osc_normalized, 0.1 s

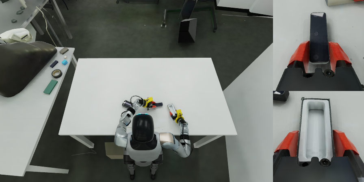R 273 -259 16, 82 25 -51, 29 -96 0, 47. L 335 -112 20, 12 -85 -52, -99 -14 1, 27. Camera -195 36 1154, 51 1 -86, 0 -100 -1

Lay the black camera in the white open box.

[-0.005, 0.025, 0.078, -0.002, -0.001, 0.044, 0.01, -0.017, 0.046, 0.116, 0.008, 0.004, -0.023, 0.48]
